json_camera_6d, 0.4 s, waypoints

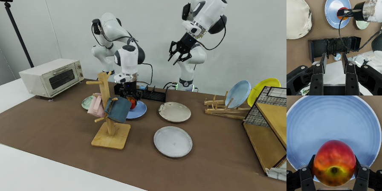R -79 49 857, -1 86 52, -97 -13 19, 64. L 166 -198 771, -53 66 53, -82 -56 -11, 34. Camera 529, 0 -86 -51
{"right": {"position": [-0.079, 0.049, 0.857], "rotation": [-0.228, 0.502, -0.834, -0.974, -0.128, 0.190], "gripper": 0.064}, "left": {"position": [0.166, -0.198, 0.771], "rotation": [-0.226, 0.490, -0.842, -0.818, -0.564, -0.109], "gripper": 0.034}}

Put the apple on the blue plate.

{"right": {"position": [-0.074, 0.062, 0.850], "rotation": [-0.232, 0.489, -0.841, -0.973, -0.115, 0.201], "gripper": 0.024}, "left": {"position": [0.166, -0.198, 0.771], "rotation": [-0.227, 0.490, -0.841, -0.818, -0.565, -0.109], "gripper": 0.034}}
